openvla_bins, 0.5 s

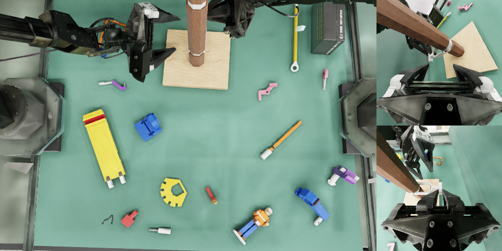R 47 -280 753, -81 3 58, 8 -98 17, 10. L -37 -223 748, 86 -22 46, -14 76 64, 74. Camera 795, -3 -17 -98

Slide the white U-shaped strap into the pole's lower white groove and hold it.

127 146 125 128 128 128 2 128 128 128 128 128 128 253
